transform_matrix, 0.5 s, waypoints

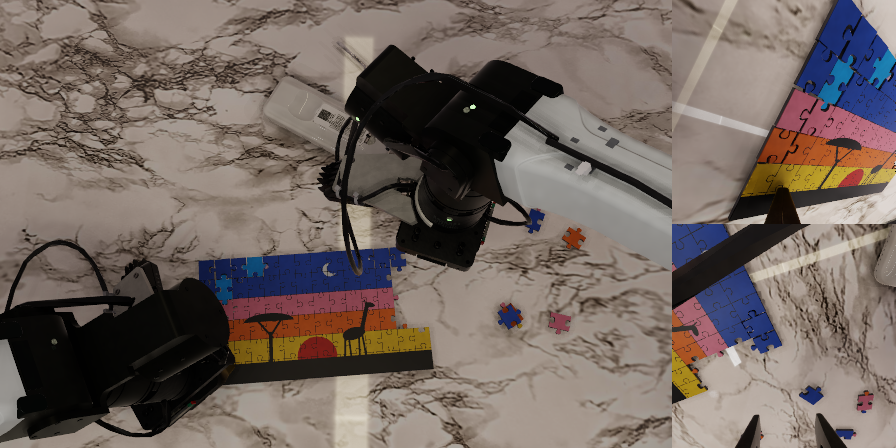R 259 -106 66, 1 2 -100, 95 -30 1, 33. L 143 88 17, 20 -43 -88, 52 -71 47, 0. Camera -2 -4 859, 32 -1 -95, 2 -100 2
right matrix: 0.298 0.955 0.014 0.259 0.954 -0.298 0.017 -0.106 0.021 0.008 -1.000 0.066; gripper: 0.033
left matrix: 0.829 0.523 0.196 0.143 0.552 -0.713 -0.433 0.088 -0.087 0.467 -0.880 0.017; gripper: 0.000

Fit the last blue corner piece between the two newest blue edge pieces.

right matrix: 0.682 0.731 -0.007 0.268 0.731 -0.682 0.002 -0.142 -0.003 -0.006 -1.000 0.046
left matrix: 0.828 0.531 0.180 0.141 0.554 -0.726 -0.408 0.094 -0.086 0.438 -0.895 0.011
